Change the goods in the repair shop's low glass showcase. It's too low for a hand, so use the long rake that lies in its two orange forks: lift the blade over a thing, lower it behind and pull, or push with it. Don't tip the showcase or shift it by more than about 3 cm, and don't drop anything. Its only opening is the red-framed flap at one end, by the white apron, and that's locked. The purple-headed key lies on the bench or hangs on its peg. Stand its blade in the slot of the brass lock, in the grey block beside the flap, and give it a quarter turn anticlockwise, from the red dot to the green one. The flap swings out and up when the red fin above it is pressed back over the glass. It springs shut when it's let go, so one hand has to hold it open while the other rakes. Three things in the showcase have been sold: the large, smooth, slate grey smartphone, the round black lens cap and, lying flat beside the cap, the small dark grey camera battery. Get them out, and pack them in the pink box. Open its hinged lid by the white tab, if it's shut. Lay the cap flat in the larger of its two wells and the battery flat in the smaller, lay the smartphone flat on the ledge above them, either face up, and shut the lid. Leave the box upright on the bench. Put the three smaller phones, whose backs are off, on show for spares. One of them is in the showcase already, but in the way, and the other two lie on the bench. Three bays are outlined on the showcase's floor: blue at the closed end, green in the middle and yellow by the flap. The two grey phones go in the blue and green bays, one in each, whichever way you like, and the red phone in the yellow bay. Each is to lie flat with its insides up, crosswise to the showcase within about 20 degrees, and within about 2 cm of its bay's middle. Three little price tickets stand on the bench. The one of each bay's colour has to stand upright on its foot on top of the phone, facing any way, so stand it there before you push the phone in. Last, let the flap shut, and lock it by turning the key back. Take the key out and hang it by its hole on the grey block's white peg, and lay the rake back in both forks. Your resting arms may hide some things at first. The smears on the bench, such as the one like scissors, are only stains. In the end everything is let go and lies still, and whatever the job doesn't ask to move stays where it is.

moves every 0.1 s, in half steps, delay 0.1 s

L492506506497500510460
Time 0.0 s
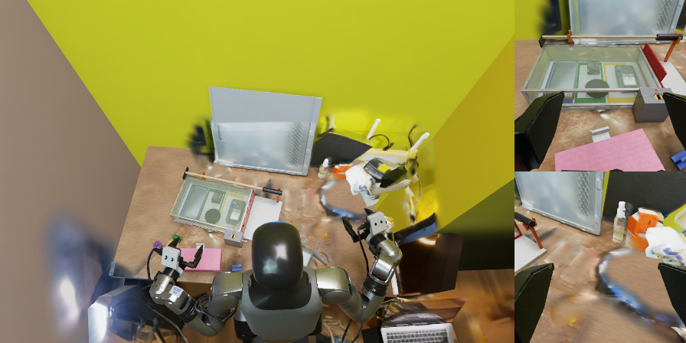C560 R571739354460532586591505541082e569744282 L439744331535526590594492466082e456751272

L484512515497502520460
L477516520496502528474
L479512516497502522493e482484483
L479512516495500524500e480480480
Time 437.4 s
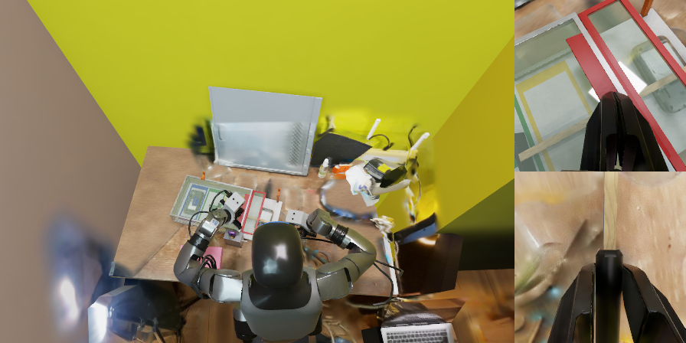C560 R531779351473596506529503596018e572731321 L479770369551570549571498429000e438736310

R496496505 L498504497
R498496504 L498506497
R498496504 L498504497
R499496506 L498504497
R499496506 L498504497
R498496504 L498504497
R498496504 L498504497
R499496506 L498504497
R499496506 L498504497
R498496507 L498504497
R498496504 L498504497
R498496504 L498506497
R498494504 L498504497
R498494504 L498504497
R496494505 L498506497
R496496505 L498504497
R496496505 L498504497
R496494505 L498506497
R499496506 L498504497
R499496506 L498504497
R499494506 L498506497
R499496506 L498504497
R506494511503496498490 L498504497
R513494518503494498490 L498504497
R518494524503494498490 L498504497
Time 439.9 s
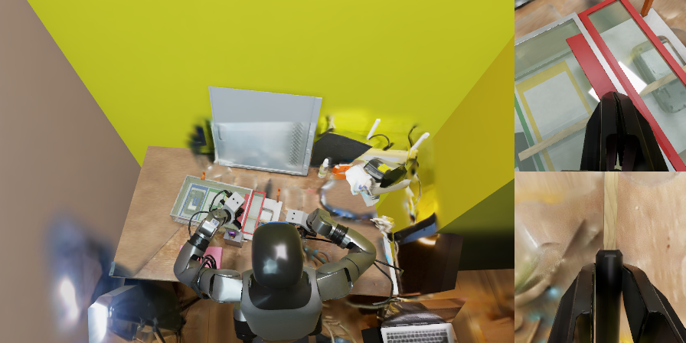C560 R531779352473596506528502596018e572730321 L479770369551570549571498429000e438736310

R520494523503494498490 L498506497
R515494524507496510490 L498506497
R514492525508496521490 L498504497
R506490528512498533490 L498504497
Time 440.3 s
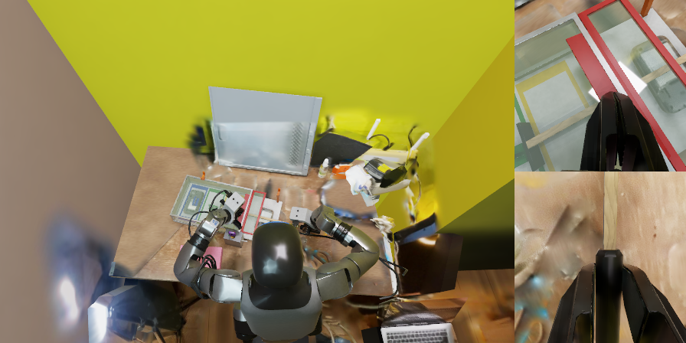C560 R535780355472596506527502596018e574729320 L479770369551570549571498429000e438736310

R498484531515498536490 L498504497
R495484524512498526490 L498506497
R490480520511496514490 L498504497
R480480517508496511490 L498504497
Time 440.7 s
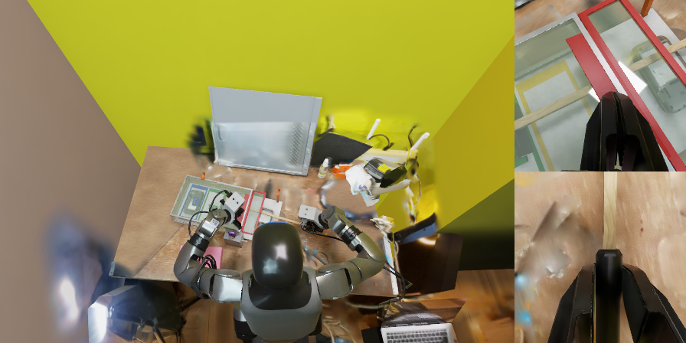C560 R537780357458590509528503596018e577729315 L479770369551570549571498429000e438736310

R472486513507496512490 L498504497
R465486514508498514490 L498504497
R461486512508496514490 L498504497
R461486512508496514490 L498504497
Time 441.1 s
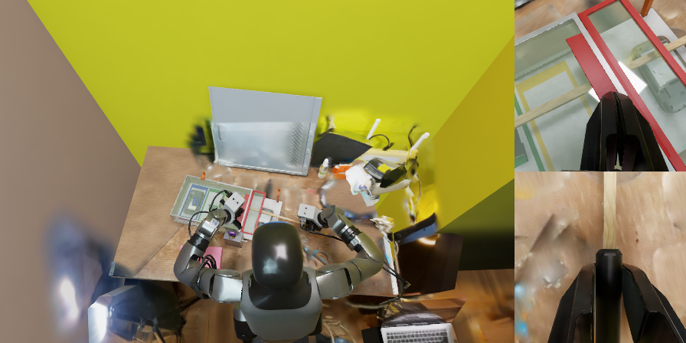C560 R536780358455589511528503596018e576730315 L479770369551570549571498429000e438736310

R461486512508496514490 L498506497
R462486513508498517490 L498504497
R462486513508498517490 L498504497
R462486513508498517490 L498504497
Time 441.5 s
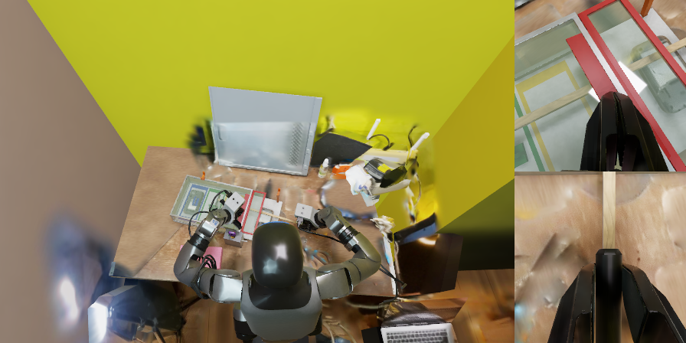C560 R531780359450585512528503596018e575732316 L479770369551570549571498429000e438736310

R461484514509496516490 L498506497
R461484512509496516490 L498504497
R460482513509496516490 L498504497
R461482512508496514490 L498504497
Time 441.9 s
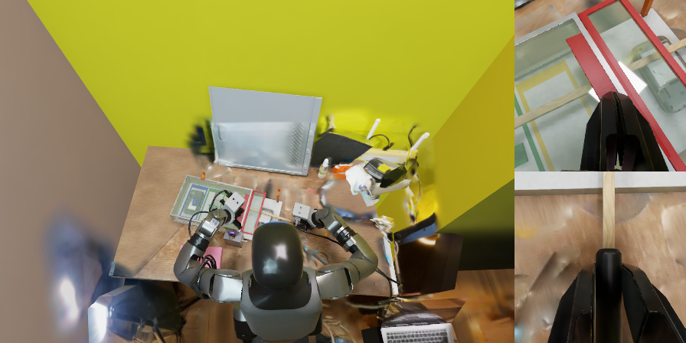C560 R527781360445582514528503596018e573734316 L479770369551570549571498429000e438736310

R463482510508496514490 L498504497
R468482511507496512490 L498506497
R468482511507496512490 L498506497
R466482511507496512490 L498504497
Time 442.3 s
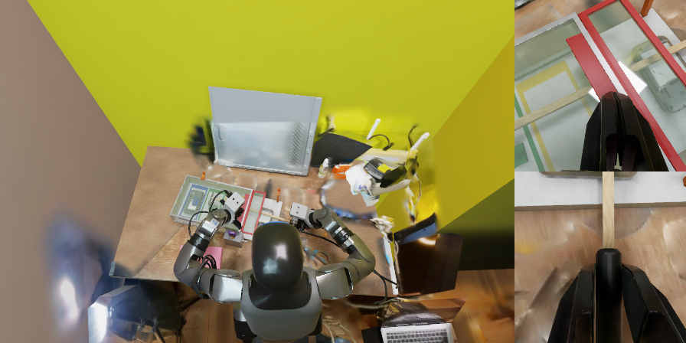C560 R524781360442580515528503596018e572735316 L479770369551570549571498429000e438736310

R467480512510496513490 L498504497
R473480510508496511490 L498504497
R477480510509496508490 L498504497
R480482507506496508490 L498506497
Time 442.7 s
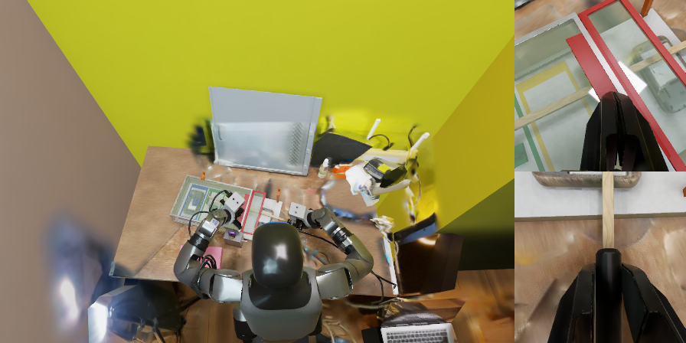C560 R522781361439578516529503596018e571736316 L479770369551570549571498429000e438736310

R480480507506496508490 L498504497
R482482506505496506490 L498504497
R482482506505496506490 L498504497
R482482506505496506490 L498504497
R482480506505496506490 L498506497
R482480506505496506490 L498506497
R483482508506496505490 L498504497
R483482508508496507490 L498504497
R483480508508496507490 L498504497
R482480506506496505490 L498506497
R482480506506496505490 L498506497
R482480506506496505490 L498504497
R483482508506496505490 L498504497
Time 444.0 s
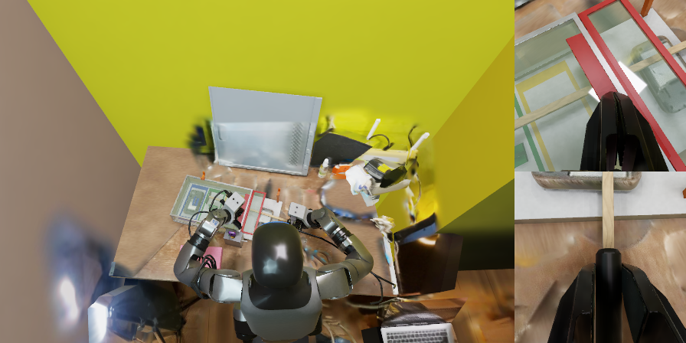C560 R522781361439578516529503596018e571736316 L479770369551570549571498429000e438736310

R483482508505496506490 L498504497
R483482508505494506490 L498506497
R483482508505496506490 L498504497
R483482508506496505490 L498504497
R482482506508496507490 L498504497
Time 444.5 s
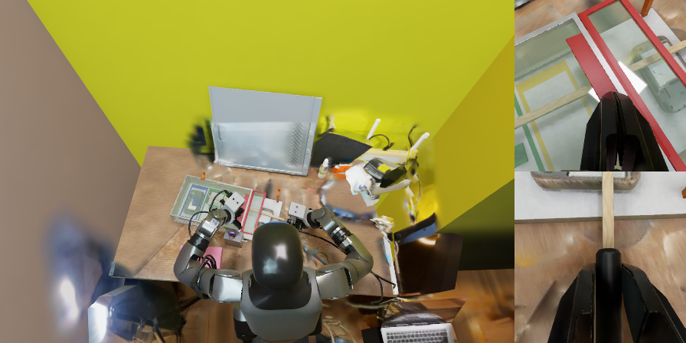C560 R522781361439578516529503596018e570736316 L479770369551570549571498429000e438736310

R484482505506496505490 L498504497
R482482506506496505490 L498504497
R484482505506494505490 L498504497
R482482506506494505490 L498504497
R480484507501494492490 L498506497
R479484508498496474490 L498504497
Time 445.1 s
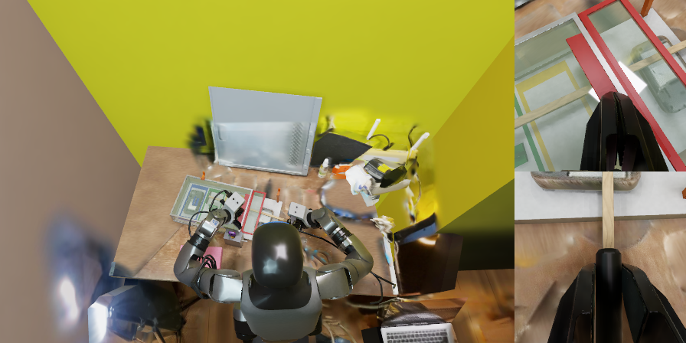C560 R521781362439578516529503596018e570736317 L479770369551570549571498429000e438736310

R482488503498496477490 L498504497
R492496496499498488490 L498504497
R494496499 L498504497
R493494500 L498504497
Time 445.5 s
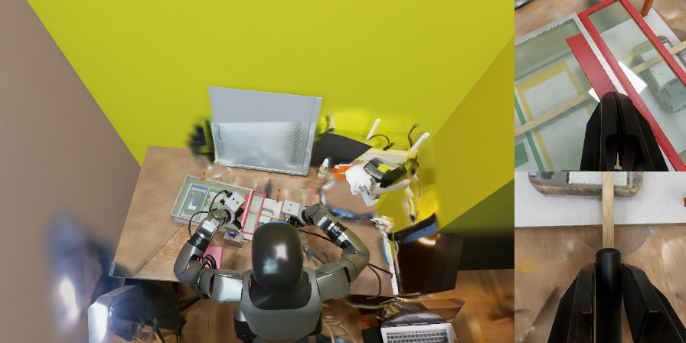C560 R520779362447584513528502596018e568735321 L479770369551570549571498429000e438736310

R493494500 L498504497
R493494500 L498504497
R494494502 L498504497
R493494500 L498504497
R494494502 L498504497
R494494502 L498506497
R494494502 L498504497
R494494502 L498504497
R494494502 L498504497
R494494502 L498506497
R494494502 L498504497
R494494502 L498504497
R494494502 L498504497
R494494502 L498504497
R496496501 L498506497
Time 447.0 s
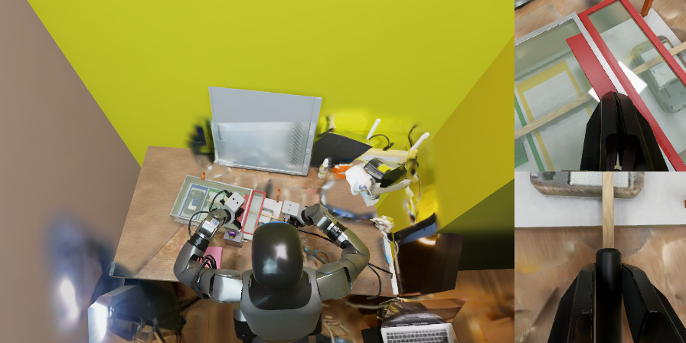C560 R519779362447584514527502596018e568735321 L479770369551570549571498429000e438736310

R497496502 L498506497
R497496502 L496504498
R497496502 L498504497
R497496502 L498504497
R497496502 L498504497
R497496502 L498506497
R506494501502498499490 L498504497
R513492498 L498504497
R522492496499498496490 L498504497
R524494495 L498504497
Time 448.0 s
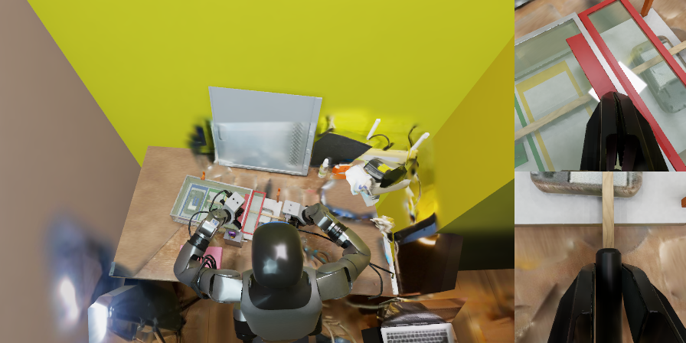C560 R521779362448585514527501596018e569734321 L479770369551570549571498429000e438736310

R530494493 L498506497
R537496492499500498490 L498504497
R542496489 L498504497
R543496487 L498504497
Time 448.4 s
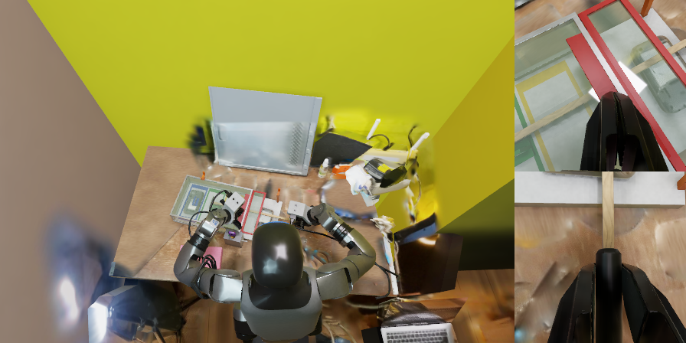C560 R526778361450585513526500597018e572732319 L479770369551570549571498429000e438736310

R544496489497500500490 L498504497
R544494492 L498504497
R546496491499500498490 L498506497
R547496489 L498504497
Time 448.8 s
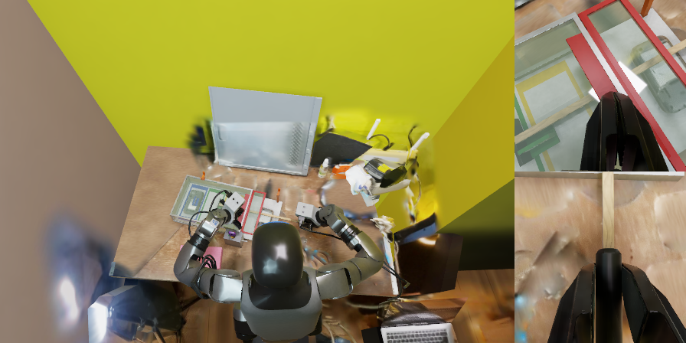C560 R533777359451586512525500597018e576729315 L479770369551570549571498429000e438736310

R548496491 L498504497
R547496492497502500490 L498506497
R548496491 L498506497
R548494491 L498504497
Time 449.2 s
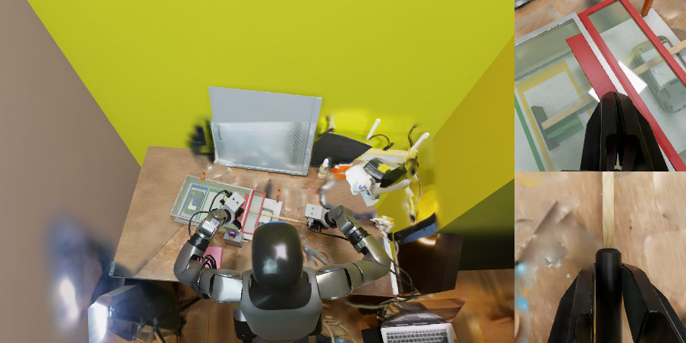C560 R541776357452587512524500597018e580727312 L479770369551570549571498429000e438736310

R550494490499502498490 L498504497
R550494493 L498504497
R548494491 L498504497
R547496492 L498504497
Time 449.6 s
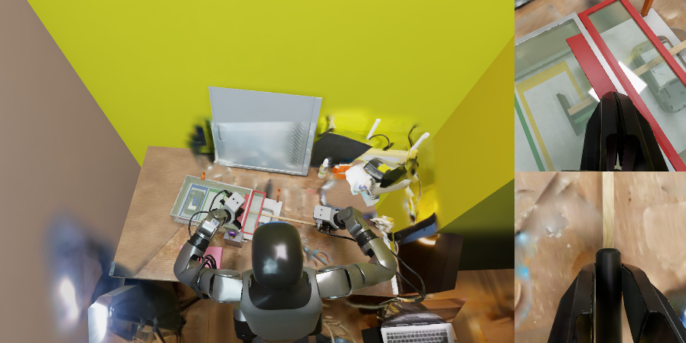C560 R549776355452587511524500597018e582724309 L479770369551570549571498429000e438736310

R536496495 L498506497
R529496496 L498504497
R528496494 L498504497
R528496494 L498504497
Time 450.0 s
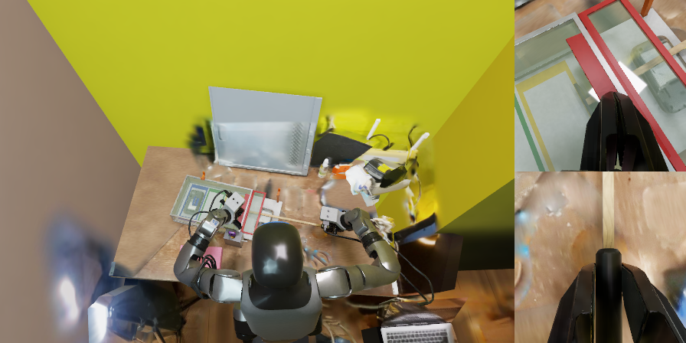C560 R554776354452587511524500597018e584723307 L479770369551570549571498429000e438736310

R526496495 L498504497
R525496496 L498504497
R525496496 L498504497
R525496496 L498504497
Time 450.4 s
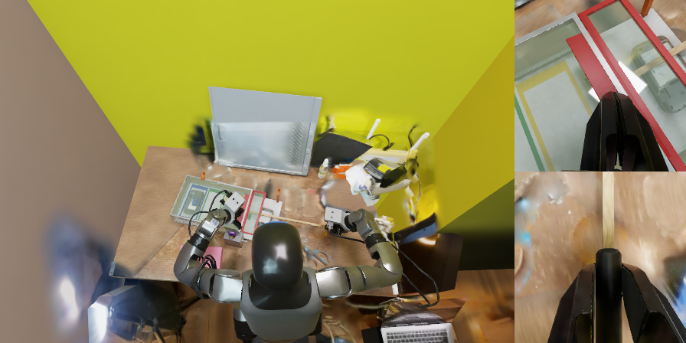C560 R557775353452587511524500597018e584722306 L479770369551570549571498429000e438736310

R520496497 L498504497
R514498499 L498504497
R512498499 L498504497
R512498499 L498504497
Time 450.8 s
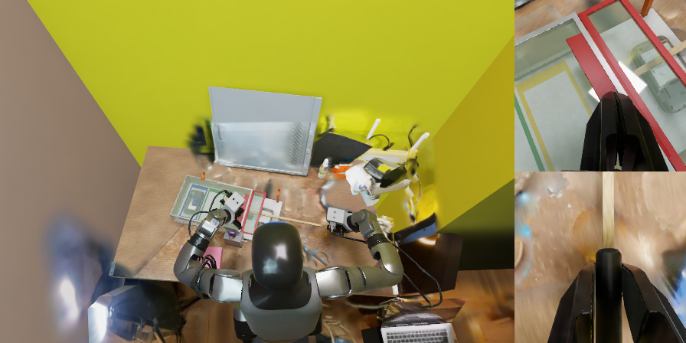C560 R559775353452587512523500597018e585721305 L479770369551570549571498429000e438736310

R509498498 L498504497
R510498500 L498506497
R510498500 L498504497
R510498500 L498504497
R510498500 L498504497
R510498500 L498504497
R507500500 L498504497
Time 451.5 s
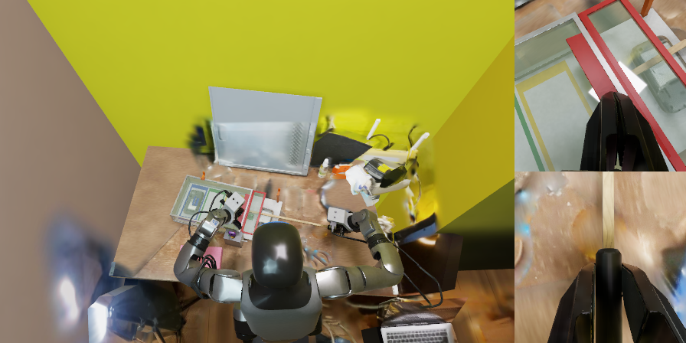C560 R559775353452587512524500597018e585721305 L479770369551570549571498429000e438736310

R504500499 L498504497
L498504497
L498506497
L498506497
R509500496499502498490 L498504497
R517498492 L498504497
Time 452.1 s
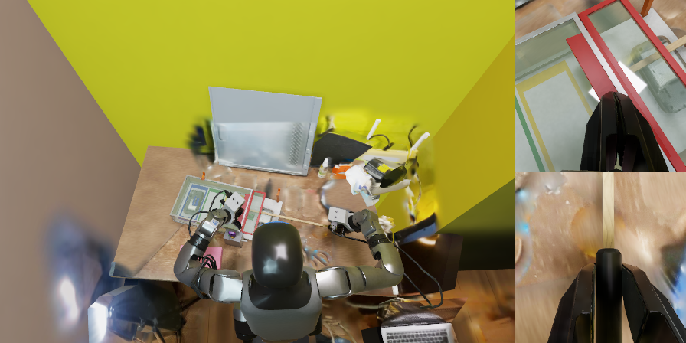C560 R560775353452587512525501597018e585721305 L479770369551570549571498429000e438736310

R520498490 L498504497
R520498493500500497490 L498504497
R520498493 L498504497
R520498493 L498504497
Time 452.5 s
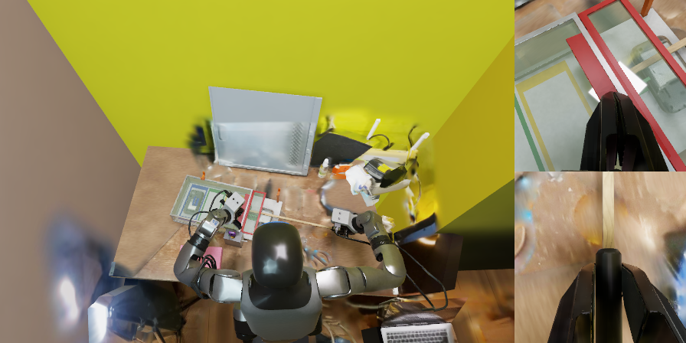C560 R563775352453588512526501597018e585720304 L479770369551570549571498429000e438736310

R521498492 L498504497
R521498492499502498490 L498504497
R523498490 L498506497
R523498490 L498506497
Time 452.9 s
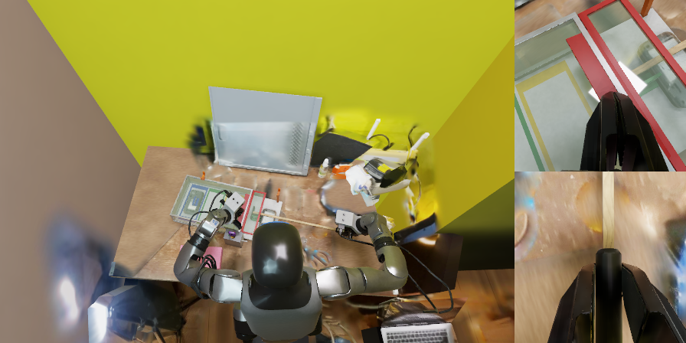C560 R566774350454588512526501597018e586719302 L479770369551570549571498429000e438736310

R515498494 L498504497
R514498495 L498504497
R515498494 L498504497
R515500494499502498490 L498504497
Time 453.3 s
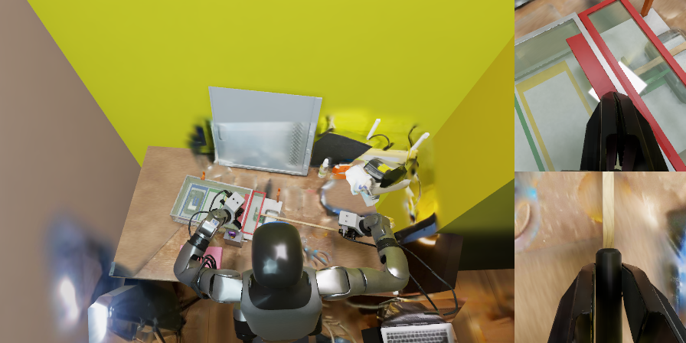C560 R569774349454588512526501597018e586718301 L479770369551570549571498429000e438736310

R515500494 L498504497
R517500492 L498504497
R517498492 L498504497
R512500496 L498504497
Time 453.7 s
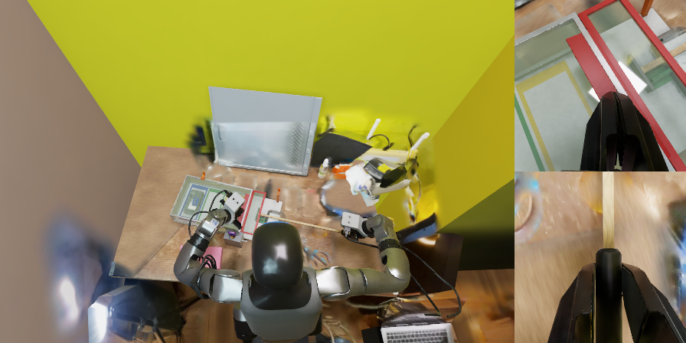C560 R571774348455588512527501596018e587717301 L479770369551570549571498429000e438736310

R506500498 L498504497
R504500499 L498506497
L498504497
L498504497
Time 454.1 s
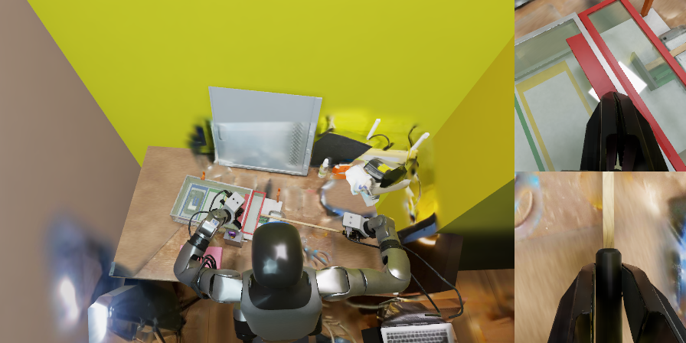C560 R572774347455588512527501596018e587717300 L479770369551570549571498429000e438736310

L498504497
L498504497
L498504497
R503500498 L498506497
R505500496502502499490 L498504497
R508500497 L498504497
R509500498 L498504497
R504500499 L498504497
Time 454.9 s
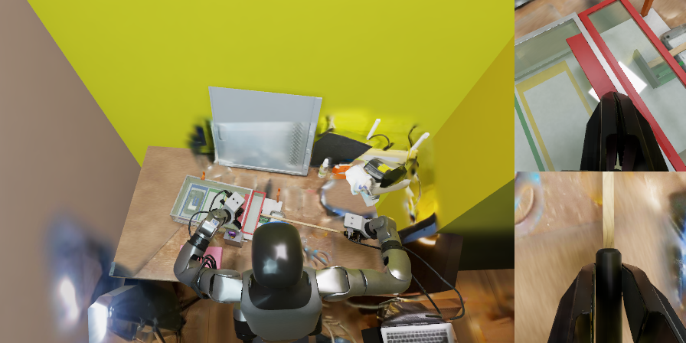C560 R573774347455589512527501596018e587716300 L479770369551570549571498429000e438736310

R504502499 L498504497
L498504497
L498504497
R495502504 L498506497
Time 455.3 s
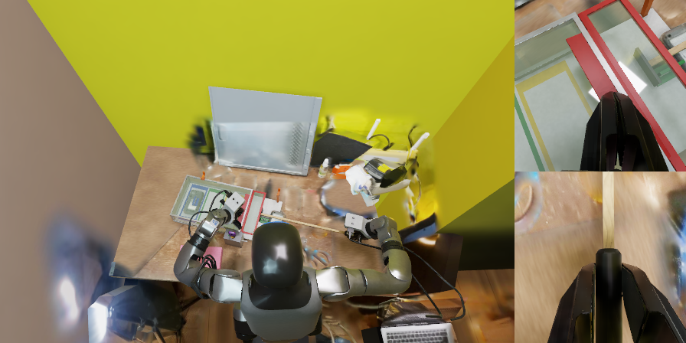C560 R574773347455589512528500596018e587716300 L479770369551570549571498429000e438736310

R489502508 L498504497
R486504511500500503490 L498504497
R482506509 L498504497
R491504514 L498504497
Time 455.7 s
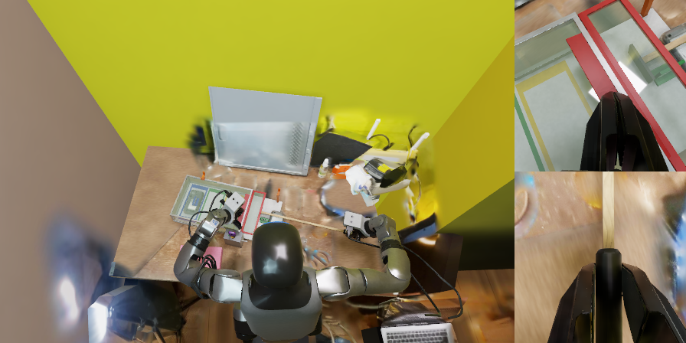C560 R572773349455588513528500596018e587717301 L479770369551570549571498429000e438736310

R500504520500500503490 L498504497
R505504524 L498504497
R510506520498502504490 L498504497
R516502511499502506490 L498504497
